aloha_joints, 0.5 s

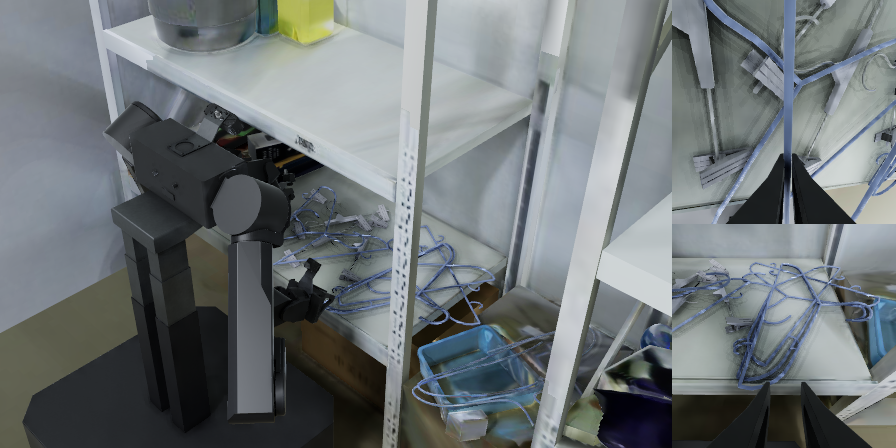R joints 40 35 34 -134 -7 -46 14, 194 -213 112, 91 2 -41, 2 -100 0, 23. L joints 27 -29 -49 114 66 74 -67, 359 118 68, 17 -35 -92, 28 -88 39, 5. Camera -833 -1286 1410, 57 57 -59, 71 -70 0
[0.471, -0.508, -0.863, 1.996, 1.154, 1.294, -1.168, 0.05, 0.701, 0.609, 0.598, -2.344, -0.125, -0.809, 0.250, 0.23]

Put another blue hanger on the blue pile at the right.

[0.590, -0.370, -1.011, 1.873, 1.124, 1.312, -1.184, 0.00, 0.701, 0.609, 0.598, -2.344, -0.125, -0.809, 0.250, 0.24]
